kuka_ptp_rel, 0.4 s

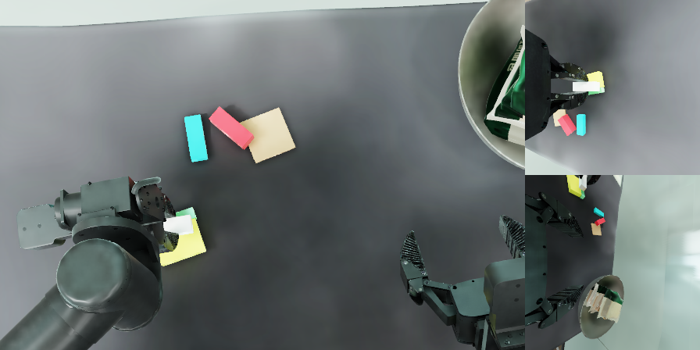R joints 59 -13 -4 -144 -9 25 -2, 268 -235 210, 81 9 -58, 13 -99 2, 105. L joints -5 29 -43 -111 127 -53 77, 300 132 77, 2 -18 -98, 99 11 0, 23. Camera 153 6 1215, 18 -1 -98, -5 -100 0

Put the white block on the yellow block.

L: PTP_REL {A1 0.78, A2 -1.60, A3 -1.34, A4 -1.25, A5 -1.17, A6 -8.32, A7 -1.34}
L: GRIP(12.6)
